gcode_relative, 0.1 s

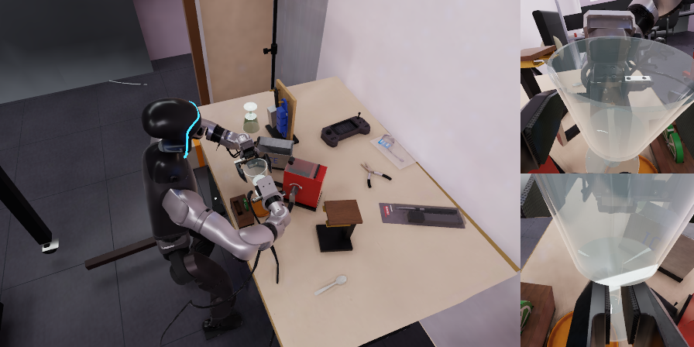R 267 -21 110, 0 97 -26, 98 5 18, 11. L 257 -17 162, -4 -100 4, -98 4 -19, 81. Camera 29 -636 965, 23 60 -77, 93 -36 0

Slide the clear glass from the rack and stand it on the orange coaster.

T1 G91 G1 X0.0 Y0.0 Z0.0 A0.0 B0.0 C0.0 S0.0
T2 G91 G1 X-0.1 Y-0.1 Z1.4 A-0.3 B0.5 C-0.1 S81.8
